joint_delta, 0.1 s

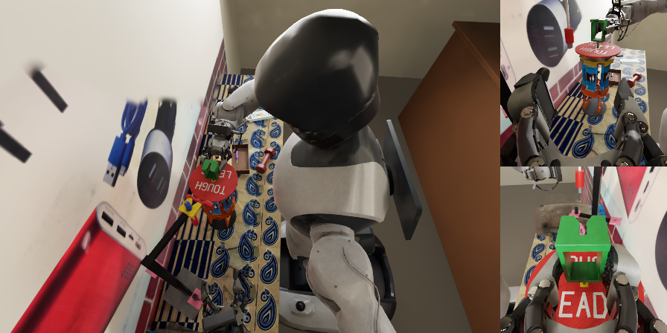R joints 6 -13 -12 -121 -18 -38 -8, 335 -71 374, 11 99 -10, 99 -11 1, 48. L joints -4 21 31 -119 56 -44 59, 256 254 374, 37 -92 16, -93 -37 0, 68. Camera 168 380 1055, 5 -57 -82, -100 -9 0

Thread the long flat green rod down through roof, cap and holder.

R489494495507483504486494 L500500500500500500500501
